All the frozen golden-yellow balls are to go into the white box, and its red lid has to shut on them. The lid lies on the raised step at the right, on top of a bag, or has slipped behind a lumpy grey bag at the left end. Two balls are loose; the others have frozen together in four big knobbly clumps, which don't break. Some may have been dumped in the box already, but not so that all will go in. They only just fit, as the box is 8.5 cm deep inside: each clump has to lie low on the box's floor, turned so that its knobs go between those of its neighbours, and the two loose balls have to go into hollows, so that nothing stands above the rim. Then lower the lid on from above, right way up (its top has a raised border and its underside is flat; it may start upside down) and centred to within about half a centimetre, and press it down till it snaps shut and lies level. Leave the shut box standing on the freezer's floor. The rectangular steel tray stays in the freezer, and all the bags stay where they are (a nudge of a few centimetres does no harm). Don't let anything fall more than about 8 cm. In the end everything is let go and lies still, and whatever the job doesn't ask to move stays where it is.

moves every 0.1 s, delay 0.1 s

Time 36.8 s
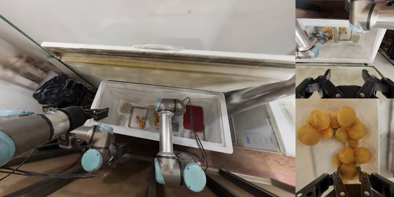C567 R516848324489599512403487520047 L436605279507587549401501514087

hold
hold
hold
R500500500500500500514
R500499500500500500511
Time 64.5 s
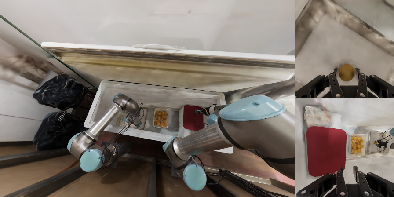C567 R602735303469593518407466512031 L434859315503599490535490407047

L500500500500500500460
L500500500500500500460
L500500500500500500460
hold
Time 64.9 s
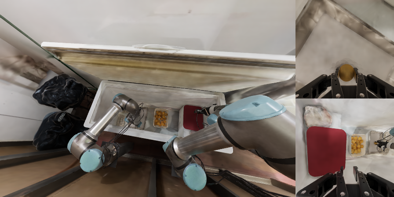C567 R602735303469593518407466512031 L434859315503599491535490407043

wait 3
L500487500
L500475500
L500449500
L501427502
L506412501500501499490
L510403499499502499490
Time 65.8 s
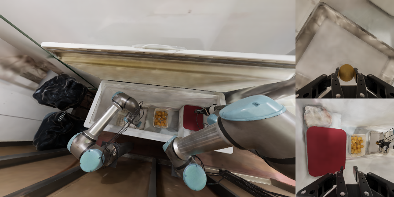C567 R602735303469593518407466512031 L434849315503599490535490407043

L534417495498506497490
L556433490496511495490
L577455486495514493490
L591472483494517491490
